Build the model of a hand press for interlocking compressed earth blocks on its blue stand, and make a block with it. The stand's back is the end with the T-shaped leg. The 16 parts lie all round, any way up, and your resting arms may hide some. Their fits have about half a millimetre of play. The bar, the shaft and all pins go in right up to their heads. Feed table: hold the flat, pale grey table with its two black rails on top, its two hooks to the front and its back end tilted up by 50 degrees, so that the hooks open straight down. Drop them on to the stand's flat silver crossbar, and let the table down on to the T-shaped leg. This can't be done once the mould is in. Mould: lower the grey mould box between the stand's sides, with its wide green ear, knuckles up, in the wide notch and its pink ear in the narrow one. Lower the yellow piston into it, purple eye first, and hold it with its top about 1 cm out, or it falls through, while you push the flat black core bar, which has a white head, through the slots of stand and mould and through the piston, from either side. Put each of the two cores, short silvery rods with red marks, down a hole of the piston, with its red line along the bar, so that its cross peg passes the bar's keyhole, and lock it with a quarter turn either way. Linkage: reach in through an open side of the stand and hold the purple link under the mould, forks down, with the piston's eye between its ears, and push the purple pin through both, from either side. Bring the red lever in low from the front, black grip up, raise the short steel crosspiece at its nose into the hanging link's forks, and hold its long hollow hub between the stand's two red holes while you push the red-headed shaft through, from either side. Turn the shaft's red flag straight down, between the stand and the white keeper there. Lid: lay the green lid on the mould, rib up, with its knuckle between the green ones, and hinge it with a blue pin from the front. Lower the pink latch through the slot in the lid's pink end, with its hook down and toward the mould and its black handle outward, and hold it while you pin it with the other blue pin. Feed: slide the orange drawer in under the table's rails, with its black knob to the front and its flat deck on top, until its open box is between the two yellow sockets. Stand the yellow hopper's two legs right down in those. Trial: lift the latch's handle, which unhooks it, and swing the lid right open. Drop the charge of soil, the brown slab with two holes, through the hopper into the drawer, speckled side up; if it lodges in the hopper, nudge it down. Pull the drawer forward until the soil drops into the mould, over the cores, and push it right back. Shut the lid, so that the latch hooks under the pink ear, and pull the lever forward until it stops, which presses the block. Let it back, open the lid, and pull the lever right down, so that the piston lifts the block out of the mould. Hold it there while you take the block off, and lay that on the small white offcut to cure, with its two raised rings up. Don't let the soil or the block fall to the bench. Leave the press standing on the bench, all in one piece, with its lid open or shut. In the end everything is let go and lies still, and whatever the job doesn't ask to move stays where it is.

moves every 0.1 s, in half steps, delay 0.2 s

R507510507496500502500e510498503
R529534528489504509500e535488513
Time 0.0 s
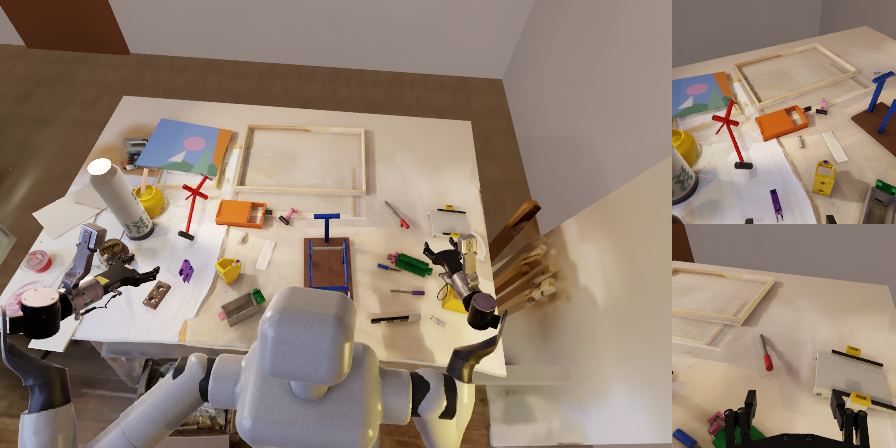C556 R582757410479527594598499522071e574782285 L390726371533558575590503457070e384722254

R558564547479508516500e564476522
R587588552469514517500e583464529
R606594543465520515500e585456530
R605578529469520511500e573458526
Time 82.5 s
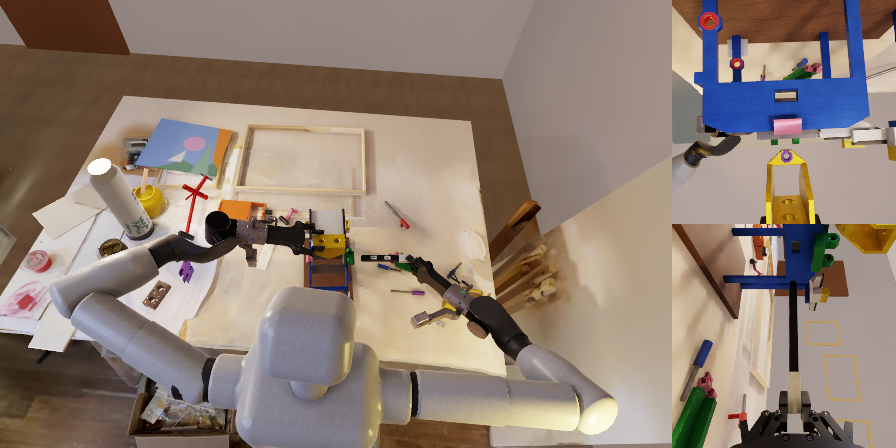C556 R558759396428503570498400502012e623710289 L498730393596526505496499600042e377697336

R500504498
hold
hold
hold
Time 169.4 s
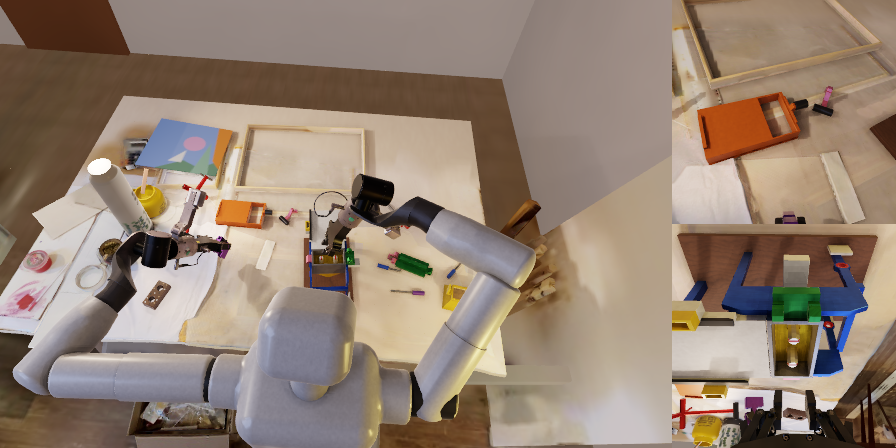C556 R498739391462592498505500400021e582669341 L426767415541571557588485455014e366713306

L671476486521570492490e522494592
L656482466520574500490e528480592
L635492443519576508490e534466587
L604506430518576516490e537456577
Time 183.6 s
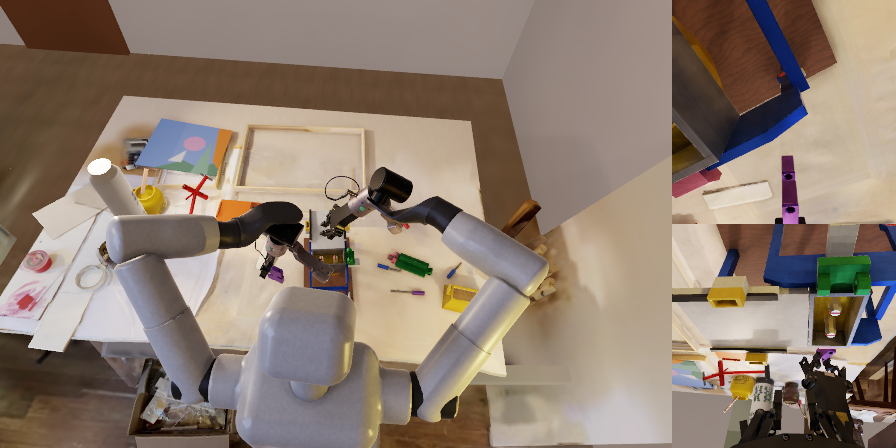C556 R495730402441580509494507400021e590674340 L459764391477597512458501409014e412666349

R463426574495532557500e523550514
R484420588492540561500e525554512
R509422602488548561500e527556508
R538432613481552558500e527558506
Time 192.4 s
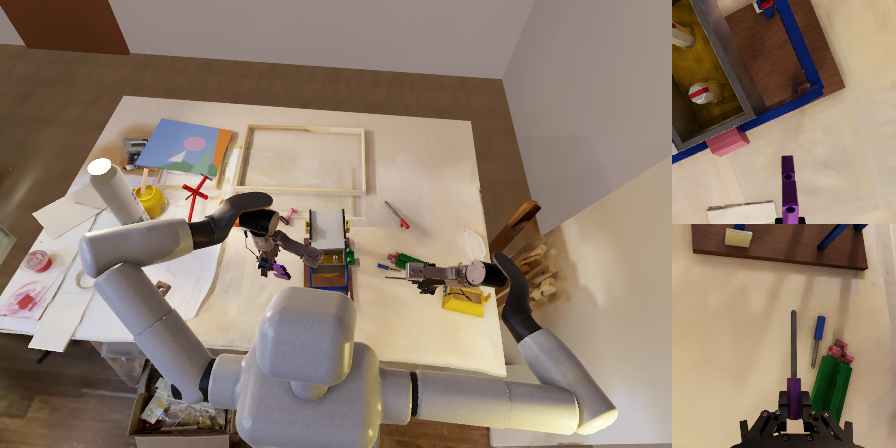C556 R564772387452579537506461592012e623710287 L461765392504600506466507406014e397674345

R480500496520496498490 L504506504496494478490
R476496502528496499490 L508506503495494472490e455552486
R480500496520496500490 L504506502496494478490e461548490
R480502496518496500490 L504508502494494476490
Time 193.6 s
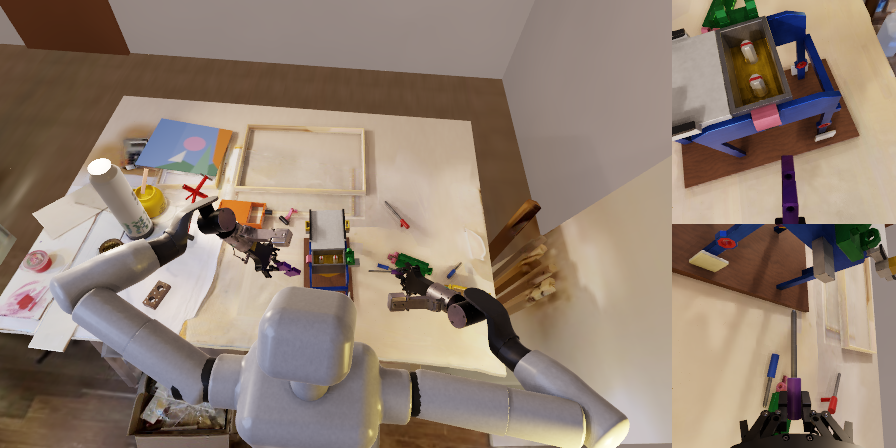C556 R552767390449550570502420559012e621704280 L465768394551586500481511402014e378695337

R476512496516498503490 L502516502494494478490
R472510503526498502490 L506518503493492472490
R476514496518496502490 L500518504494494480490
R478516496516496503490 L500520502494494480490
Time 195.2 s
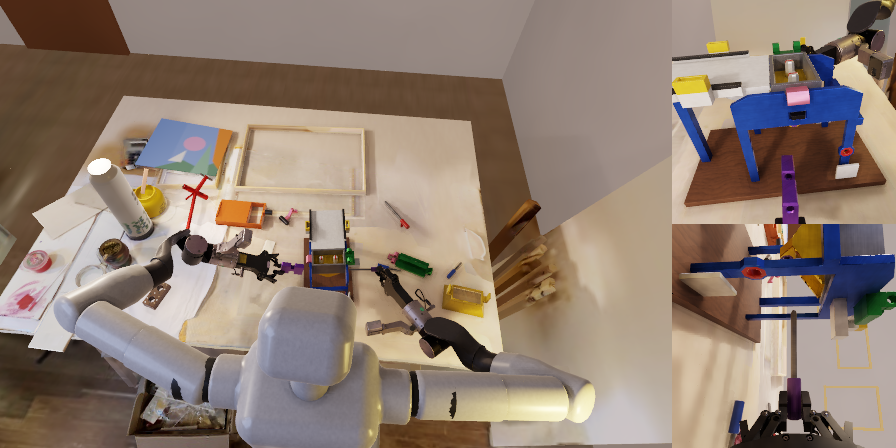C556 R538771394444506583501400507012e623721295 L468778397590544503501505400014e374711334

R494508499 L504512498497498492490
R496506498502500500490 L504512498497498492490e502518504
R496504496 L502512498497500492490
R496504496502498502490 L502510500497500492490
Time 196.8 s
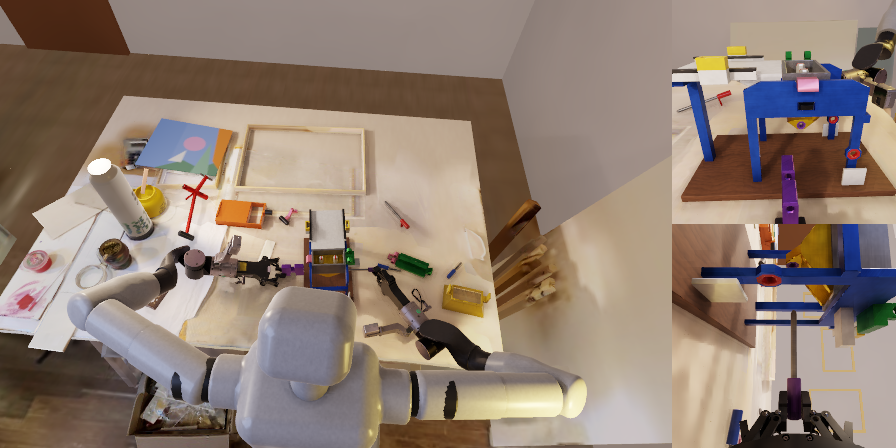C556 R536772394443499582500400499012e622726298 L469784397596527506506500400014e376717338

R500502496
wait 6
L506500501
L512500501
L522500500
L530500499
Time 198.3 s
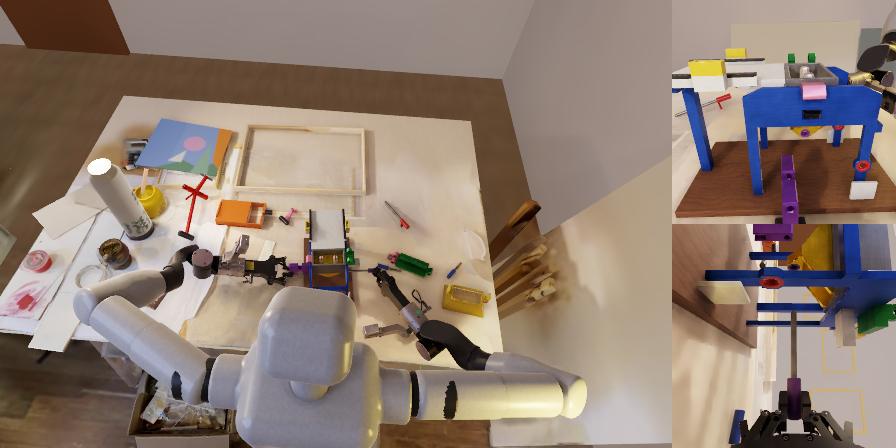C556 R536772394443500582500400500012e622726298 L475784398596526506506500400014e378718341

L534502495
L528502495
L530500495
L528502497
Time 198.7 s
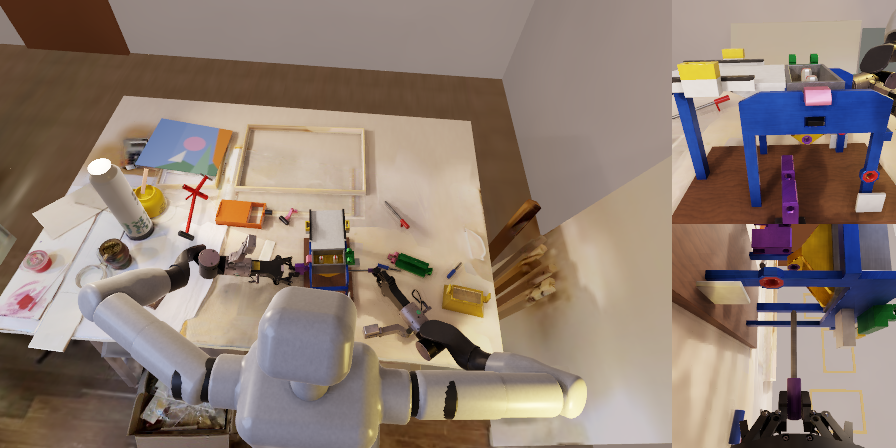C556 R536772394443500582500400500012e622726298 L480784398596526506507500400014e379718343

L528502495
L526502496
L522500496
L518500496
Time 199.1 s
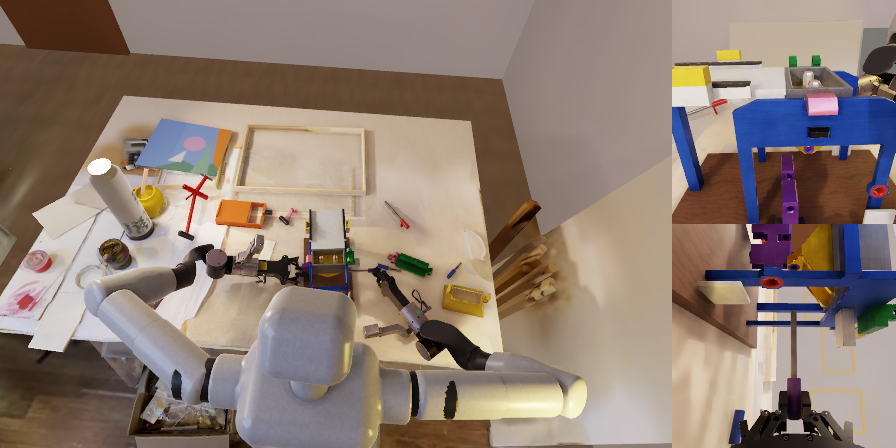C556 R536772394443500582500400500012e622726298 L485784398596526506507500400014e381719345

L518502496
L518502496
L516500497
L514500497
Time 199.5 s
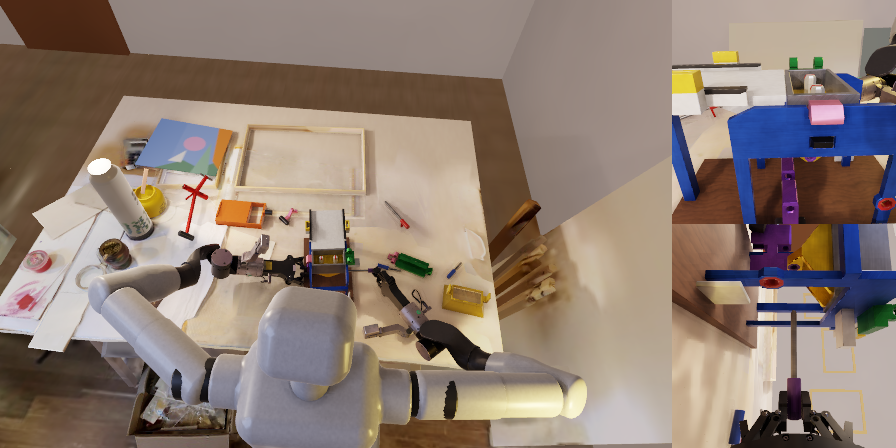C556 R536772394443500582500400500012e622726298 L488784399596526506506500400014e383719347

L514500497
L514500497
L512500497
L510500495
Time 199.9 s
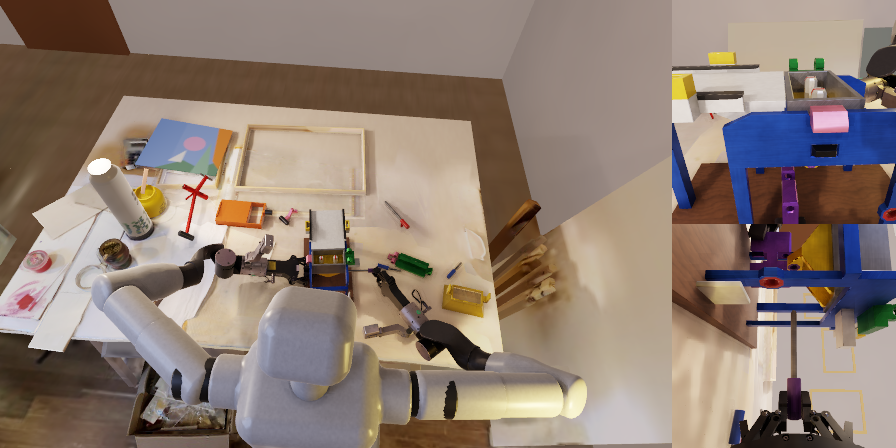C556 R536772394443500582500400500012e622726298 L491784399596526506506500400014e384719348

L508502495
L508500495
L510500495
L510500495
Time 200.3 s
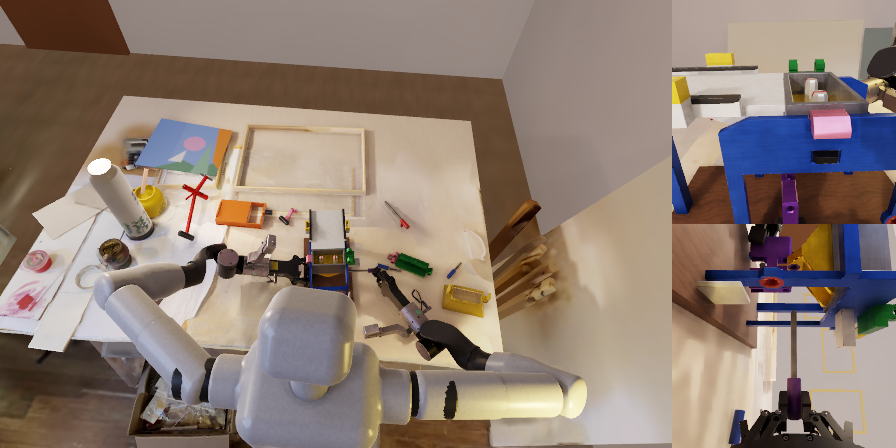C556 R536772394443500582500400500012e622726298 L493784399596526506506500400014e384719349

L512498495
L513498493
L515498491
L517496488
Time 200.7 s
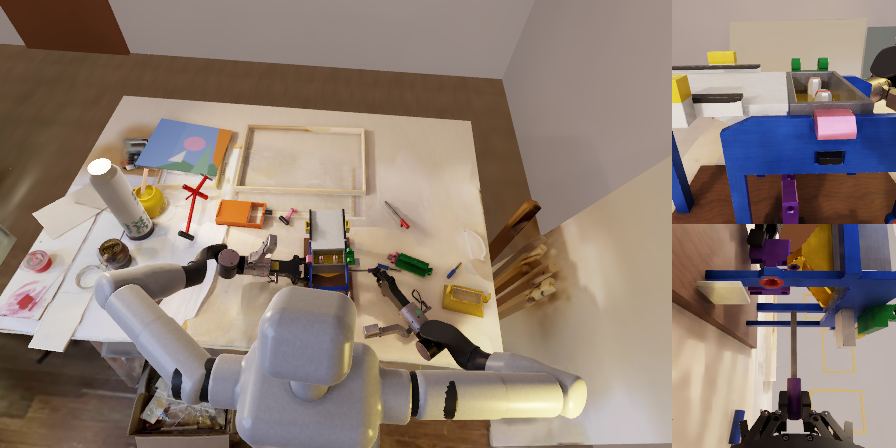C556 R536772394443500582500400500012e622726298 L493785399596527507507500400014e384719349

L517496488
L517494484
L516494482500506500490
L516494482500506500490
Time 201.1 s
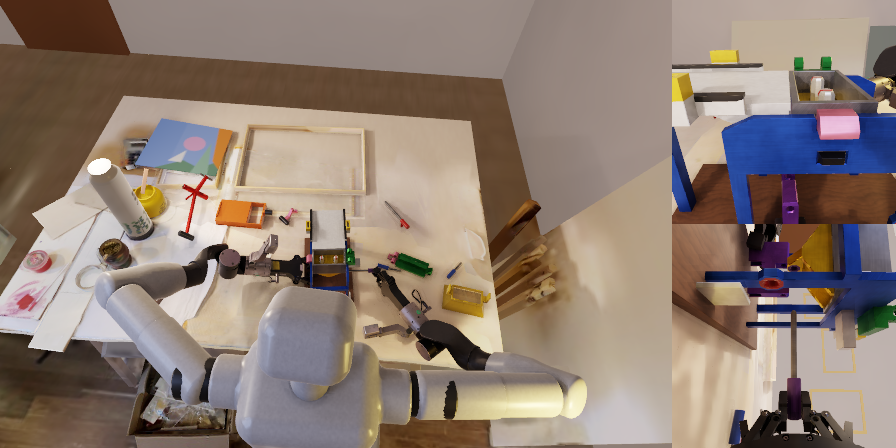C556 R536772394443500582500400500012e622726298 L493785400596527508508500400014e385719350

L514494483500506498490
L514494483500506498490
L514494483500506498490
L514494483500506498490
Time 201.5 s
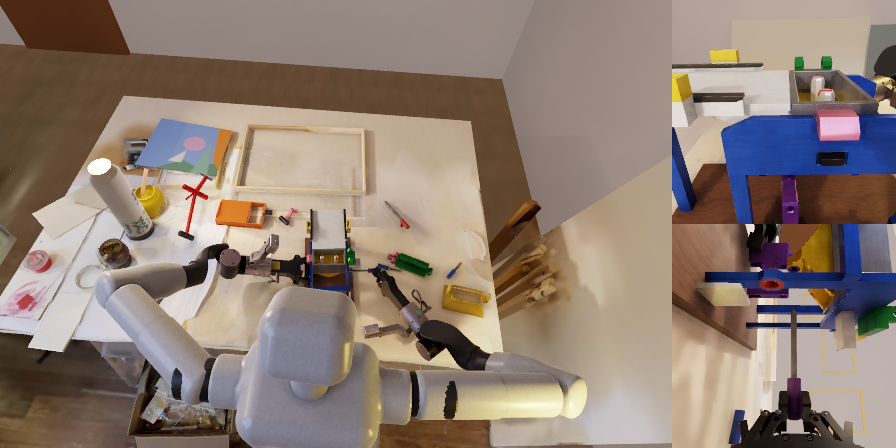C556 R536772394443500582500400500012e622726298 L494785400596528508508500400014e385719350

L514494483500506498490
L514494483500506498490
L514494483500506498490
L512494483500506498490
L509496483500508498490
L509496483500508498490
L507496487
L505498489
L503498490
L501500492
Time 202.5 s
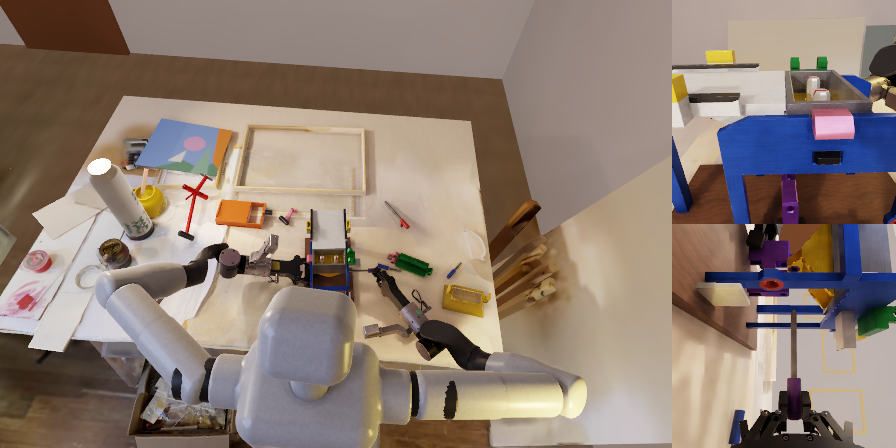C556 R536772394443500582500400500012e622726298 L493785399596527506506500400014e385719350

L497500492
L497500494
L495502494
L494504497
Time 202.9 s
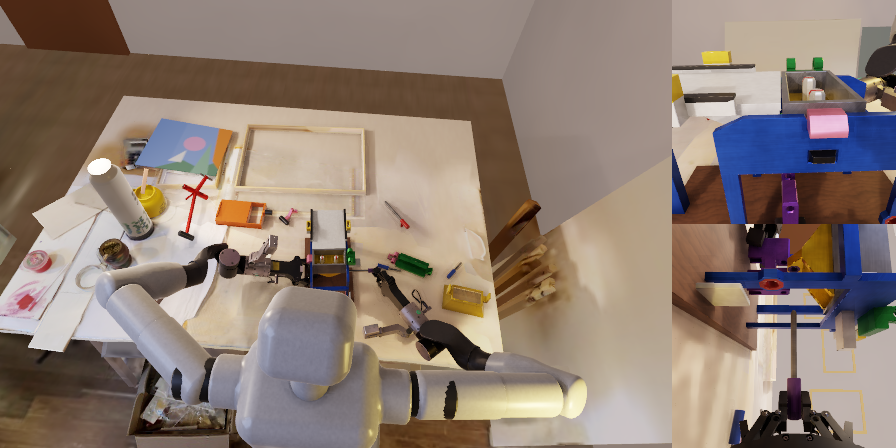C556 R536772394443500582500400500012e622726298 L493785398596527505505500400014e385719350

L492506497502502500490
L492506497
L494506499
L496506496
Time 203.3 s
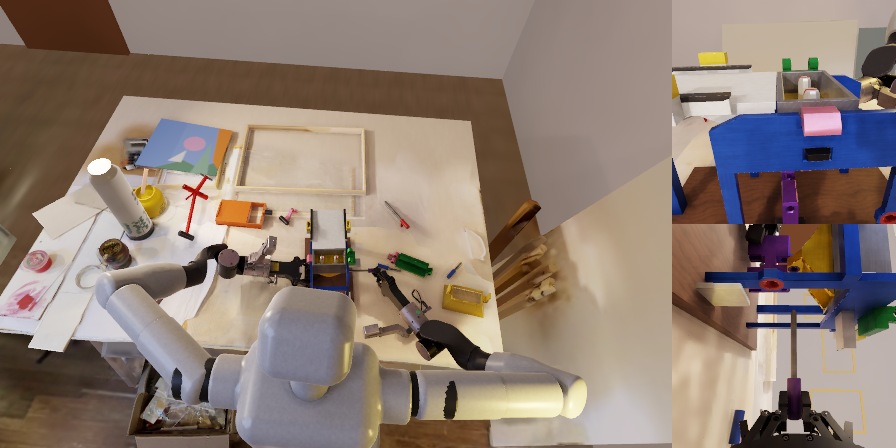C556 R536772394443500582500400500012e622726298 L493785397596526504504501400014e385719350

L496506496
L496504498
L496504498
L496504498
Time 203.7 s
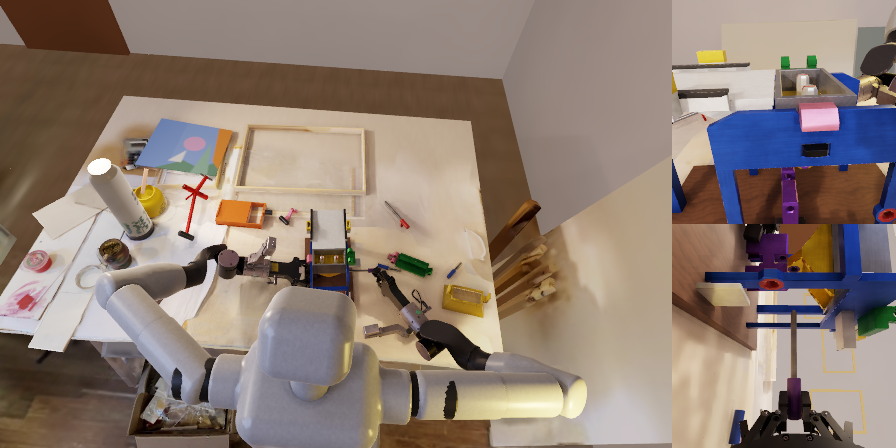C556 R536772394443500582500400500012e622726298 L493785397596526504504501400014e385720350

L496504498
L496504498
L496504498
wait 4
L500500498
L501500494
L501500494
L503498492
L501498494
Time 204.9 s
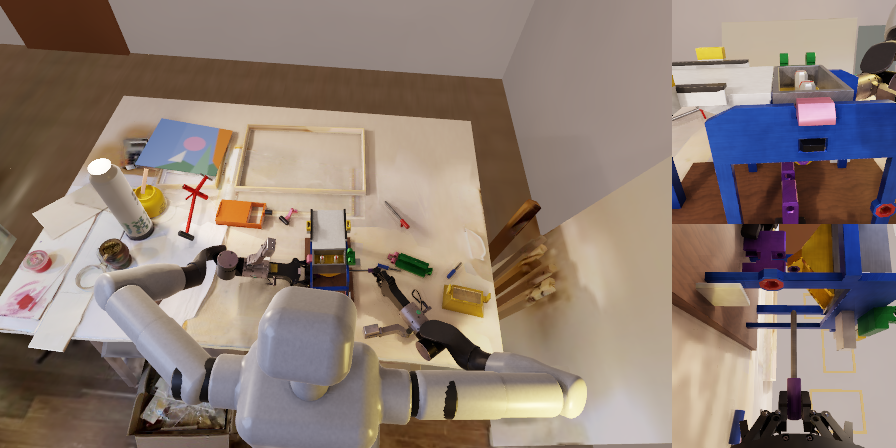C556 R536772394443500582500400500012e622726298 L492786397596526504504501400014e384720349

L501500492
L501500492
L503498492
L505498493
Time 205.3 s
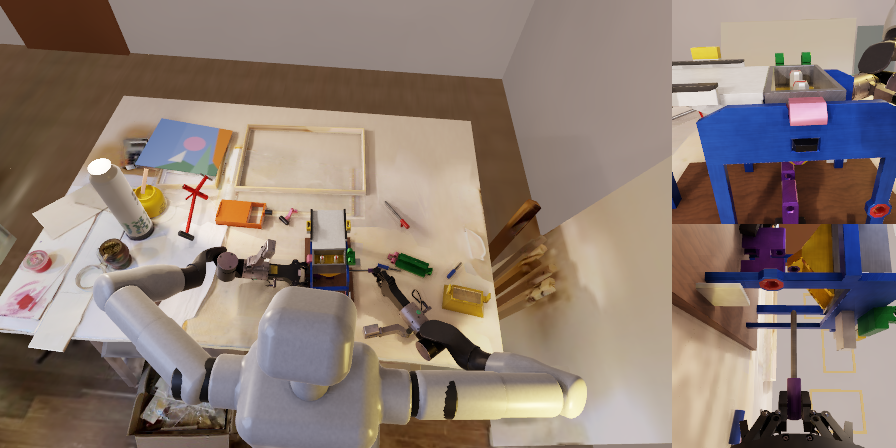C556 R536772394443500582500400500012e622726298 L492786395596526504504501400014e384720349

L506498495
L508500495
L508500495
L508500495
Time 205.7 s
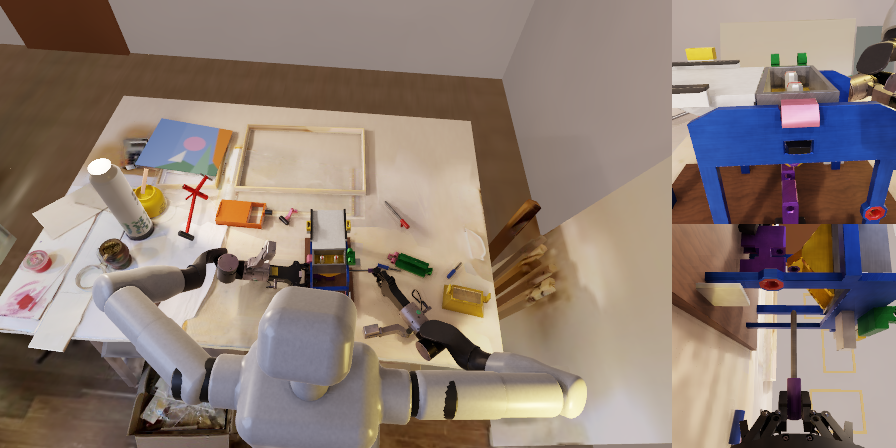C556 R536772394443500582500400500012e622726298 L493786394596526504504501400014e384720348

L510500495
L510500495
L512500495
L512500495
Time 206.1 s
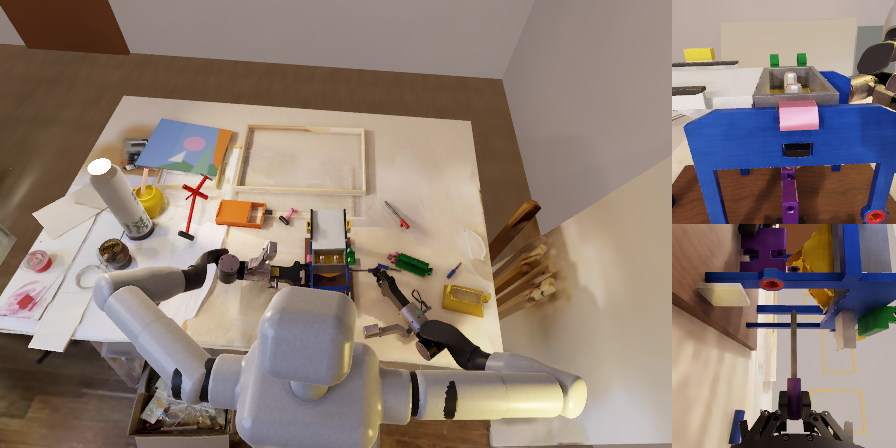C556 R536772394443500582500400500012e622726298 L493786394596526505504501400014e384720349

L510500495
L510500495
L512500497
L510498495
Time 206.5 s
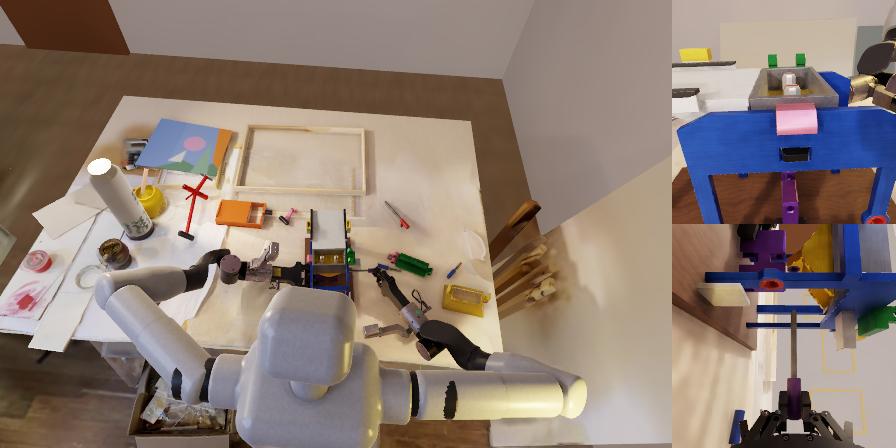C556 R536772394443500582500400500012e622726298 L495786394596526505504501400014e384720349

L508498495
L508498497
L506498499
L506498497
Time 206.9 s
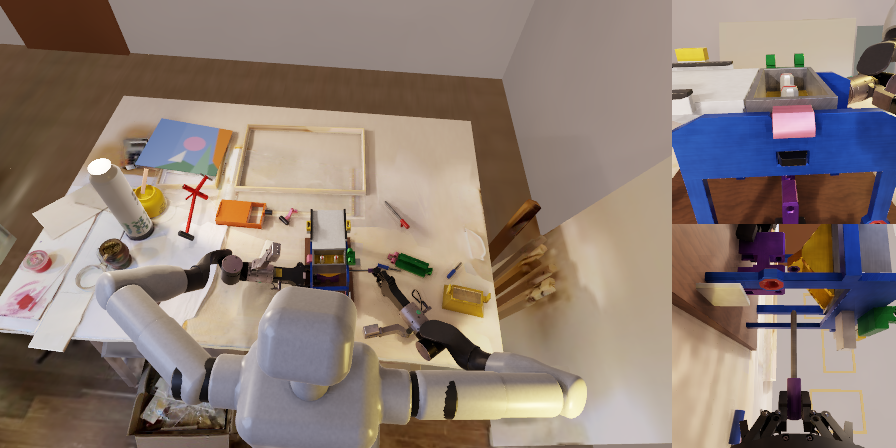C556 R536772394443500582500400500012e622726298 L496786393596526504504501400014e385720349

L504498498
L504498500
L504498500
L504498500
L504498500
L504498500
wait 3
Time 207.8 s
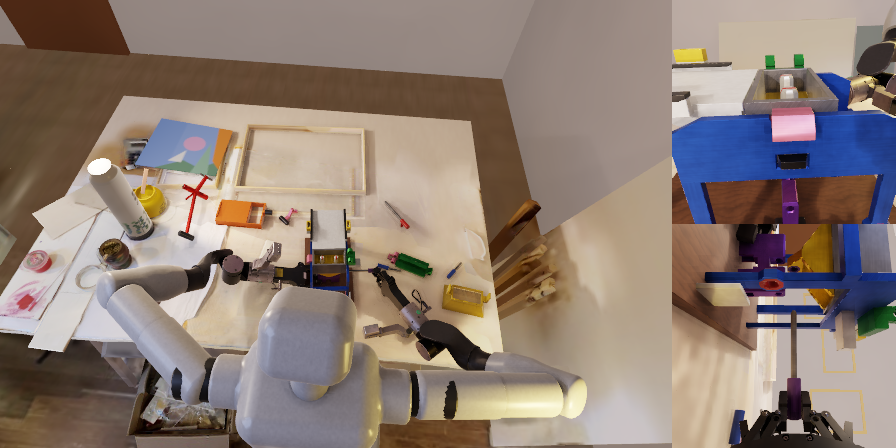C556 R536772394443500582500400500012e622726298 L496786393596526504504501400014e385720350

hold
L502500498
L502498498
hold
L500496498
L500494500
L498494500
L498492502
L498492500
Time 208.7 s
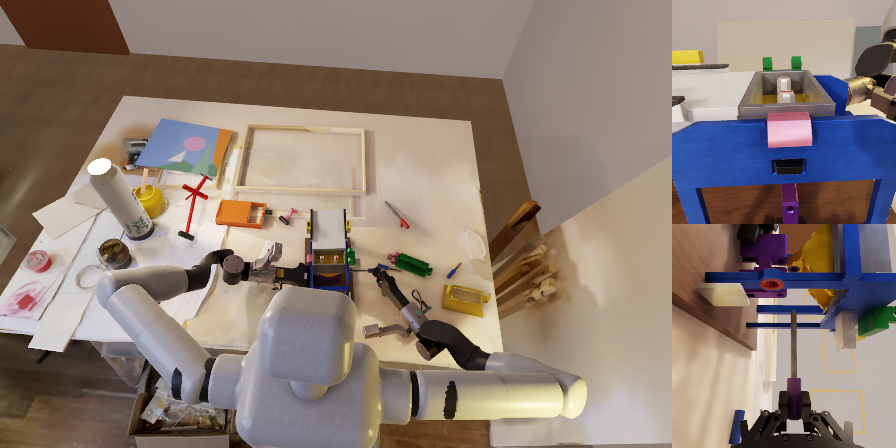C556 R536772394443500582500400500012e622726298 L497785392596526504503501400014e385720350

L498490500
L500490502
L500488502
L500488500
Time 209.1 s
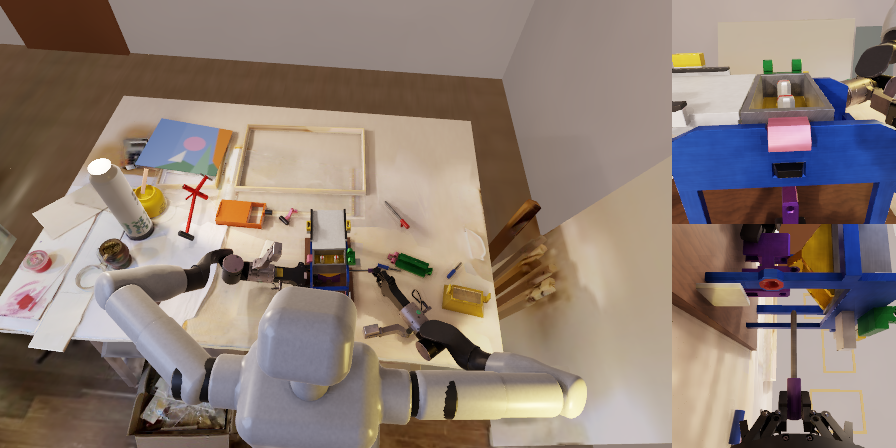C556 R536772394443500582500400500012e622726298 L497785392596527504504501400014e384719349

L498488500
L498492500
L500494502
L500494500
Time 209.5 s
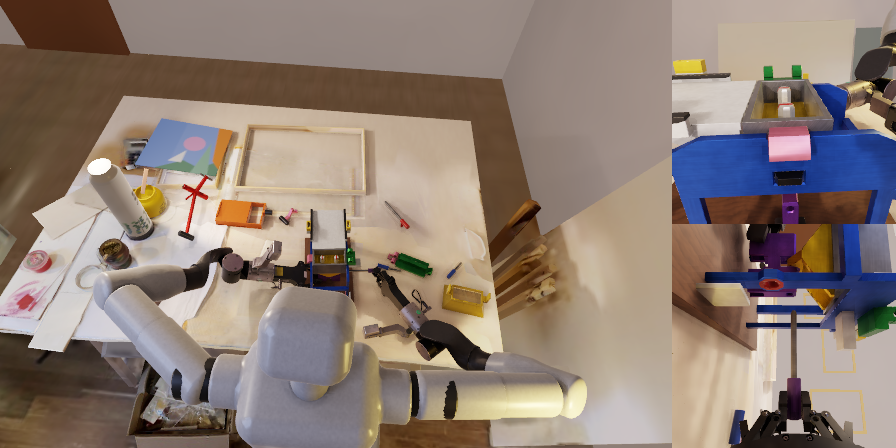C556 R536772394443500582500400500012e622726298 L497783392596527504504501400014e384719349

L498494500
L498494500
L500496502
hold
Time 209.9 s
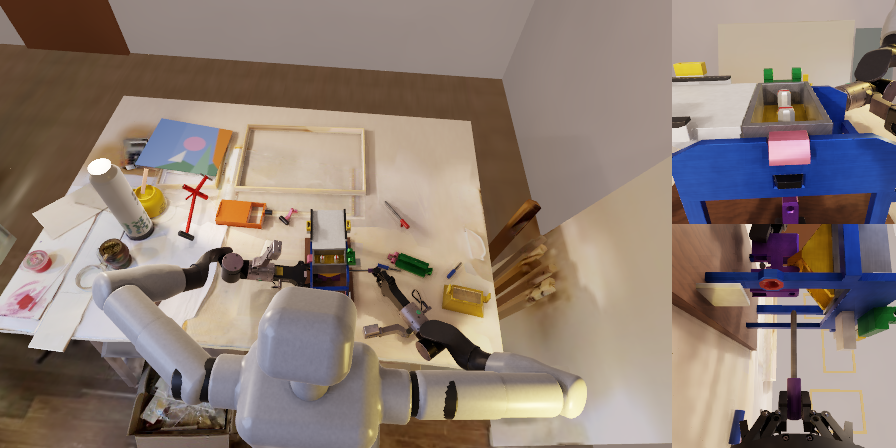C556 R536772394443500582500400500012e622726298 L497782392596527504504501400014e384718349

hold
hold
hold
L498498502
hold
hold
hold
hold
L500500502
L500500502
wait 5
L500502498
hold
hold
hold
hold
R496500500
R494500499
R488498499
R486498497
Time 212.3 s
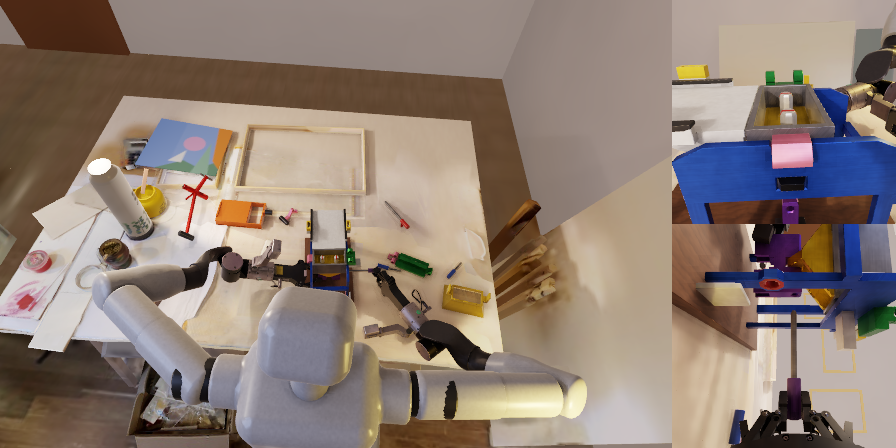C556 R536772394443500582500400500012e622726298 L497782393596526504504501400014e384718349

R486498497
R488500499
R490502499
R494502499
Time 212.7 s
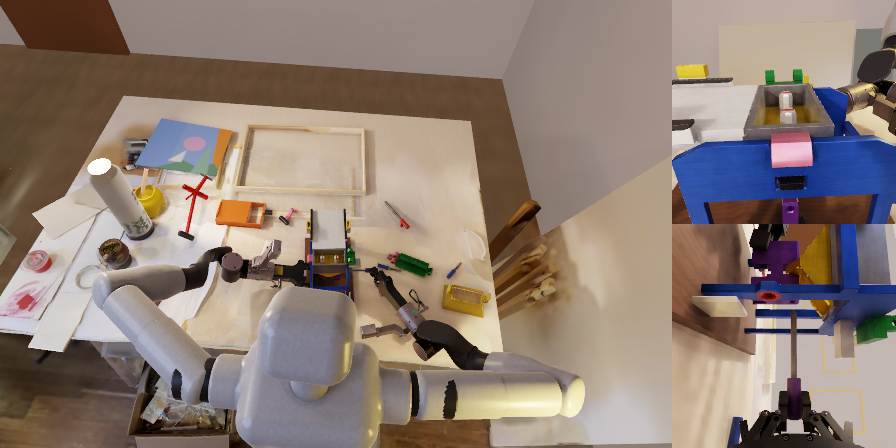C556 R533772394443500582500400500012e622727298 L497782393596526504504501400014e384718349

R496502498
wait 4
R496502498
R494502499
R490500499
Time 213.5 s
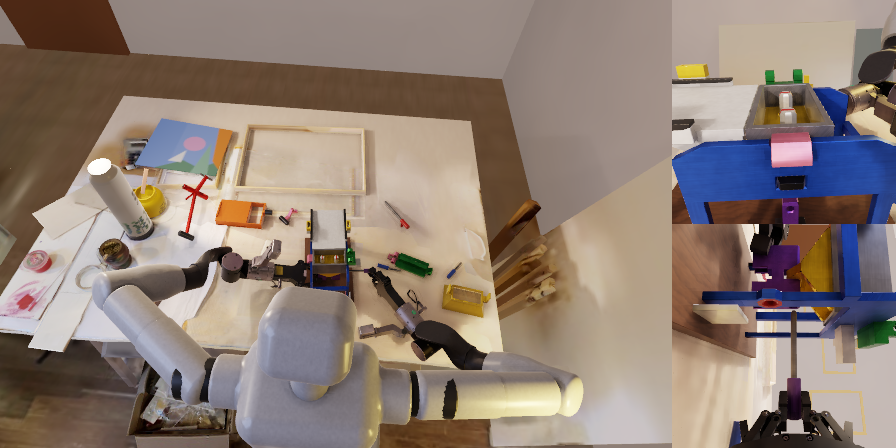C556 R532772393443500582500400500012e622727299 L497782393596526504504501400014e384718349

R486500499
R490500499
R490500499
R488500499
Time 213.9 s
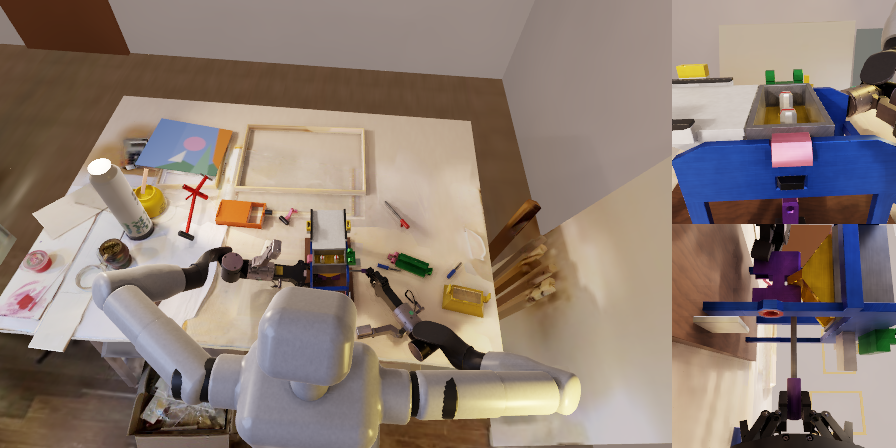C556 R530772393443500582500400500012e621729300 L497782393596526504504501400014e384718349

R486500499
R488500499
R486500499
R488500499
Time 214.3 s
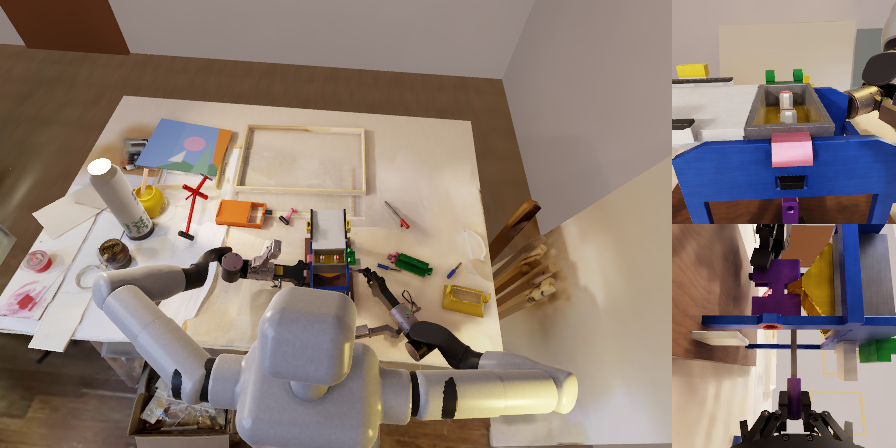C556 R528772393443500582500400500012e621730301 L497782393596526504504501400014e384718349

R486500499
R486500499
R488500499
R488500499
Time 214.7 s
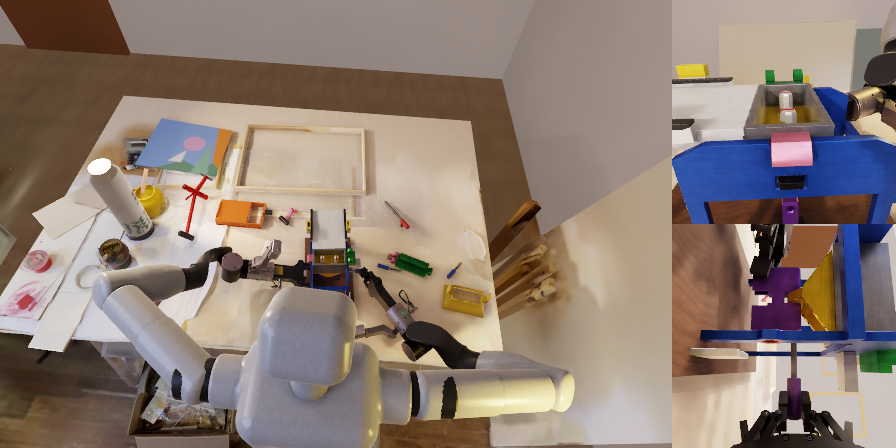C556 R526772393443500582500400500012e621731302 L497782393596526504504501400014e384718349

R486500499
R486500499
R486500499
R486500499
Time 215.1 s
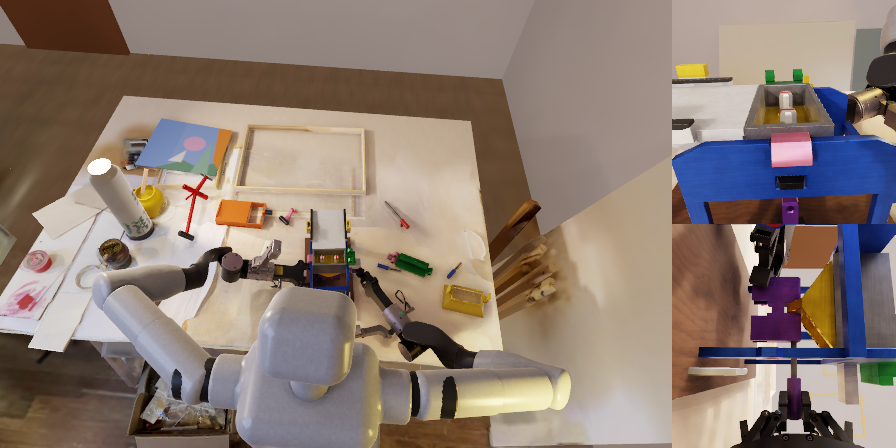C556 R523772393443500582500400500012e620733303 L497782393596526504504501400014e384718349

R488500499
R488500499
R486500499
R486500499
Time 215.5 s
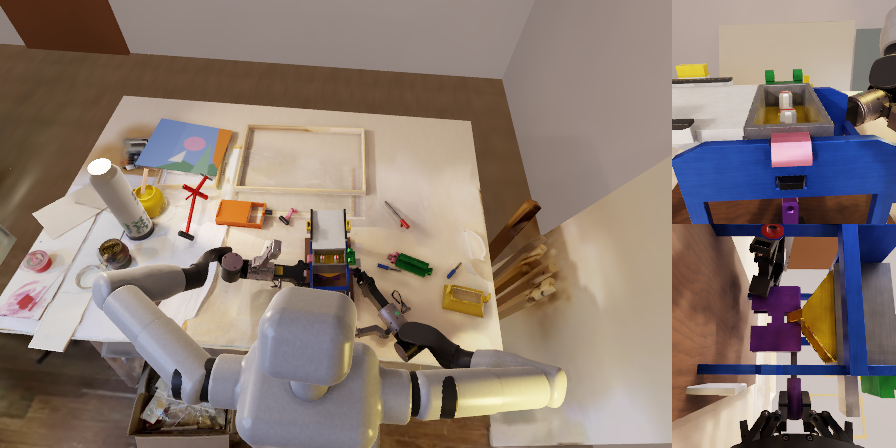C556 R521772393443500582500400500012e619735304 L497782393596526504504501400014e384718349

R488500499
R486500499
R488500499
R488498499
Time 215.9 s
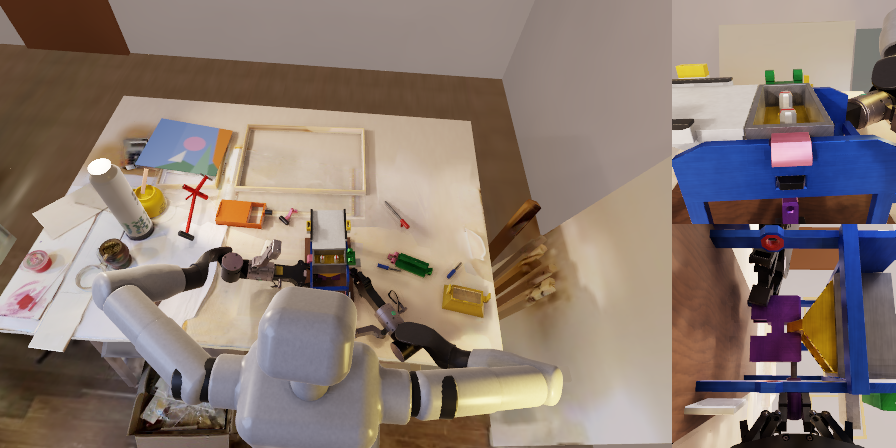C556 R518772393443500582500400500012e618737305 L497782393596526504504501400014e384718349

R486500499
R486500499
R488500501
R490498501
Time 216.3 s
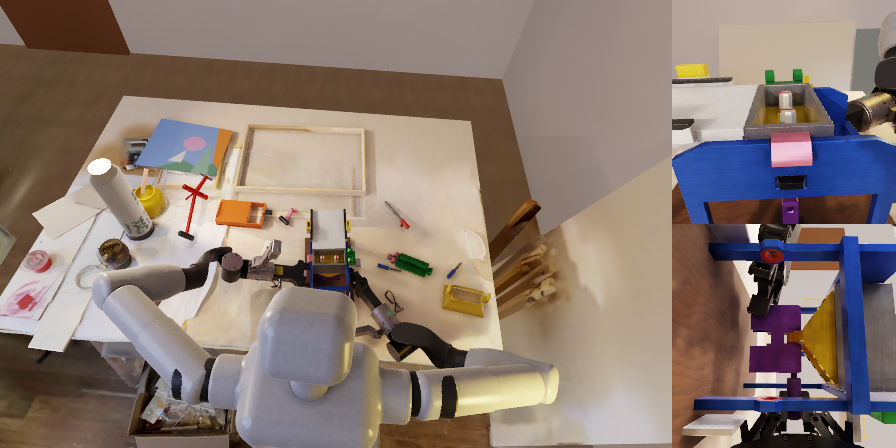C556 R516772393443500582500400500012e618738306 L497782393596526504504501400014e384718349

R494498501
R496500498
R496500498
R496500498
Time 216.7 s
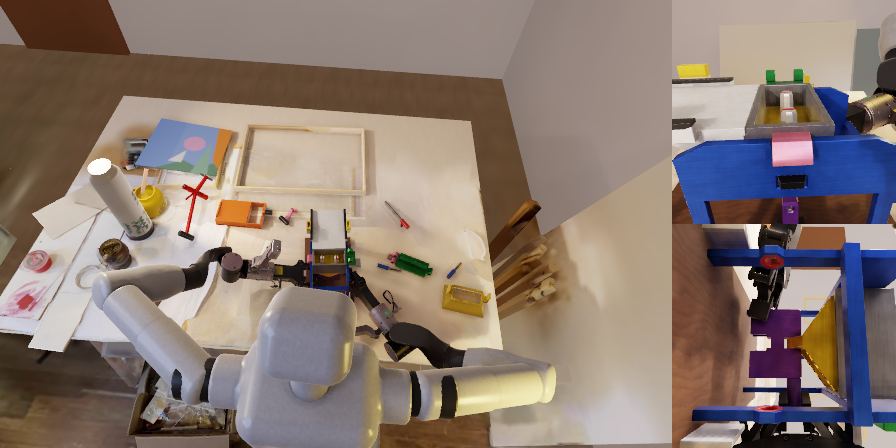C556 R515772393444500583500400500012e617739307 L496782393596526504504501400014e384718348

R496500498
R496500498
R496500498
R496500498
R496500498500498500514 L500500500498500502521
R496500498500498500506 L500500500498500502521
L500500500500500500518
L500500502500500500505
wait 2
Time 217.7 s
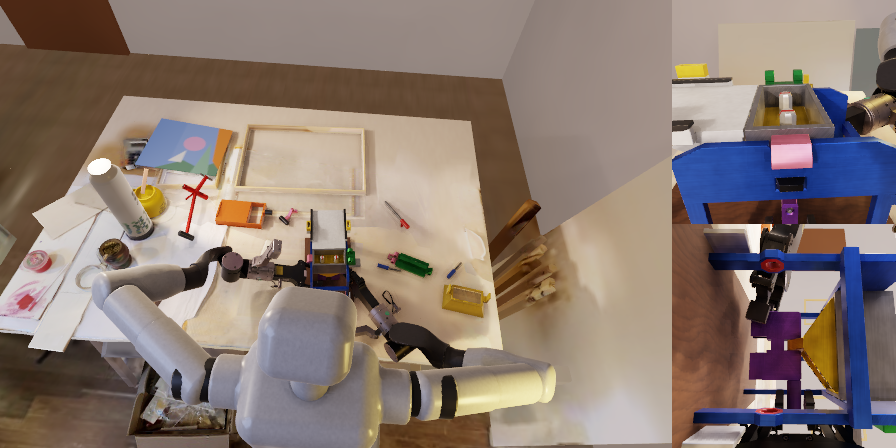C556 R514772392443500582500400500018e617739307 L497782393596527504504501400033e383718348

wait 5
L464490503e482496478
L400472499e450488434
L380468501e442488419
L430480504e467494451
L482492502
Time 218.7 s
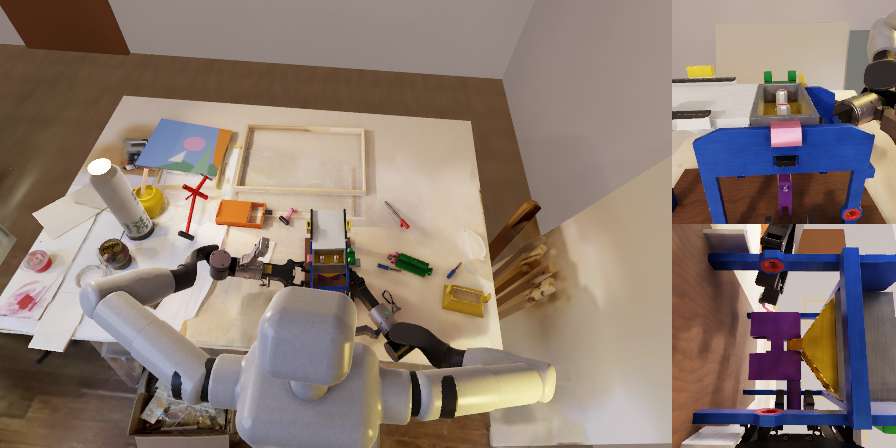C556 R514772393443500582500400500018e617739307 L485779392596527502502500400034e379717343

hold
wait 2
R512502483e507488487
R541504442e522456460
R564504410e531428439
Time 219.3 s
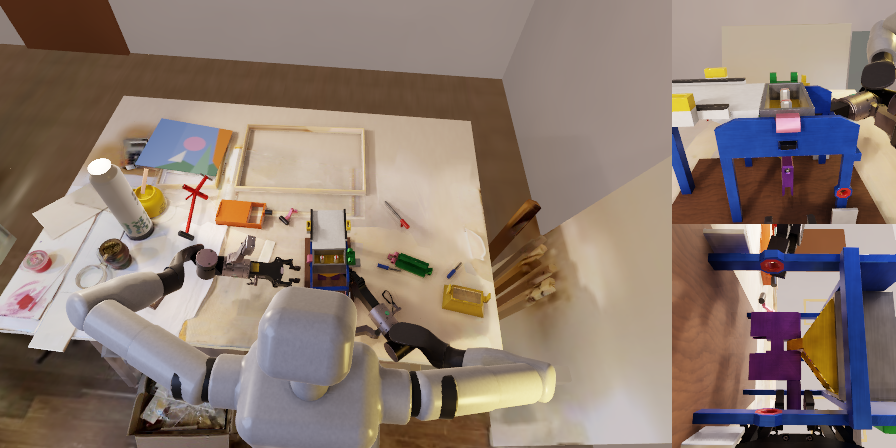C556 R514772392443499582500400499018e618738306 L480777392596527504504500400034e376716337

R555506423e523434446
R527504461e510468473
R507502489
hold
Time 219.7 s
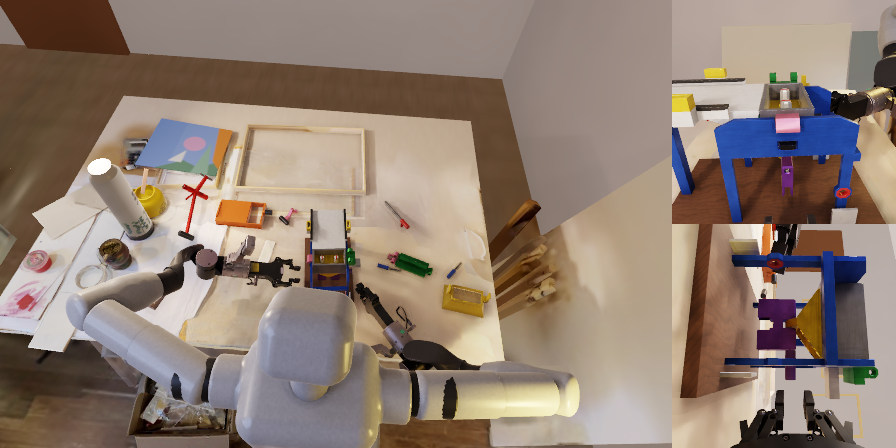C556 R524772379443499582500400499018e622729298 L480777392596527504504500400034e375716337

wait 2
L500476500
L500450500
L500434502
L500434502
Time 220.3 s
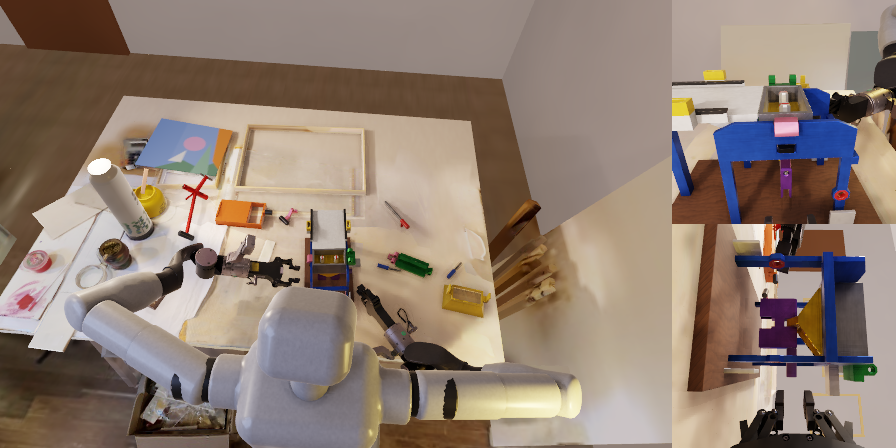C556 R524772378443500582500400500018e622728298 L480775392596527503504500400034e375715336

L500460502
L502484502
hold
hold
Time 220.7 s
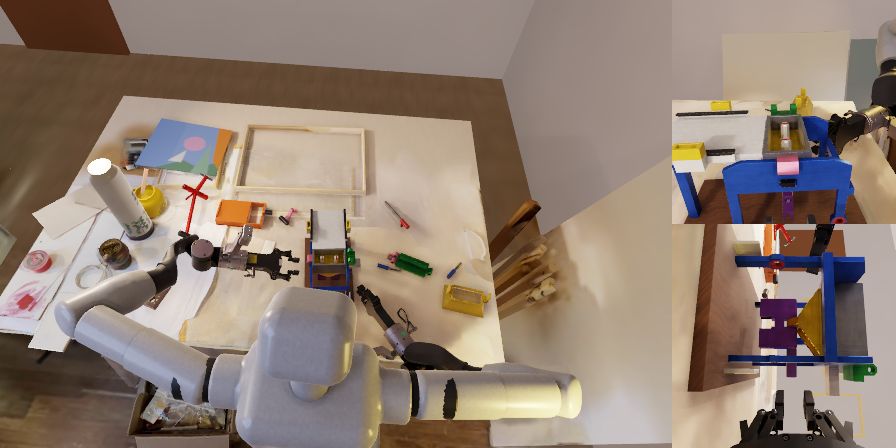C556 R524772378443500582500400500018e622728297 L480765392596527504504501400034e373713332

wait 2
L497500510500496500500e500500500
L490502539496484502500e500498500
L475504577492470505500e500494500
L454506609489456509500e500490500
L432510633487444513500e500488498
